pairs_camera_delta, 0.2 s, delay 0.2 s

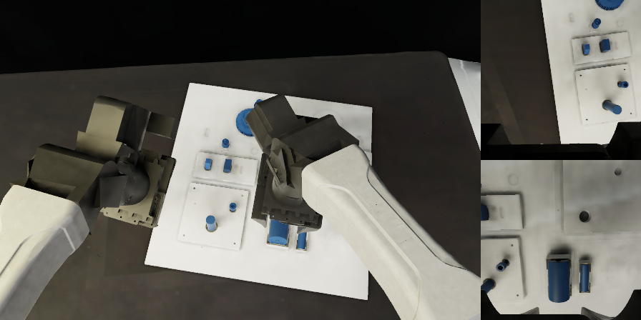R 68 106 666, 2 30 95, 98 16 -7, 50. L -152 81 641, 9 8 99, 96 26 -11, 40. Camera 735, 1 -42 -91

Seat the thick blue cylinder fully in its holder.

R: position x=-1 y=+3 z=-1 rotation rx=-0.8 ry=-0.3 rz=-0.2 grip=-1 | L: rotation rx=-0.1 ry=+0.0 rz=+0.0 grip=+1
